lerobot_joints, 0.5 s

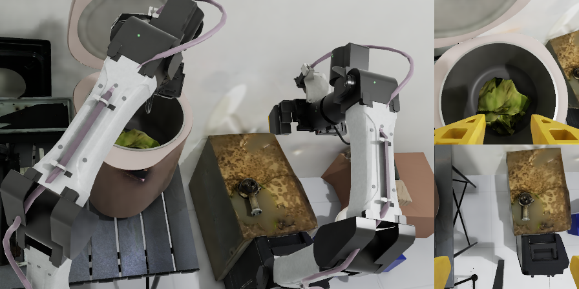R joints -13 77 97 -84 -5 -11, 272 -282 299, 45 -2 -89, -2 -100 1, 94. L joints -36 97 123 -78 -13 -16, 336 31 355, 62 -16 -76, -26 -97 -1, 34. Camera -238 190 895, 57 -35 -74, -22 -94 27
{"right_j1.pos": -13.2, "right_j2.pos": 76.6, "right_j3.pos": 96.7, "right_j4.pos": -83.6, "right_j5.pos": -4.6, "right_j6.pos": -11.4, "right_grip.pos": 100, "left_j1.pos": -35.8, "left_j2.pos": 96.9, "left_j3.pos": 123.1, "left_j4.pos": -78.5, "left_j5.pos": -13.3, "left_j6.pos": -16.2, "left_grip.pos": 37}

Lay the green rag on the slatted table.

{"right_j1.pos": -13.2, "right_j2.pos": 76.6, "right_j3.pos": 96.7, "right_j4.pos": -83.6, "right_j5.pos": -4.6, "right_j6.pos": -11.4, "right_grip.pos": 100, "left_j1.pos": -31.6, "left_j2.pos": 99.4, "left_j3.pos": 114.9, "left_j4.pos": -75.7, "left_j5.pos": -8.4, "left_j6.pos": -14.2, "left_grip.pos": 75}
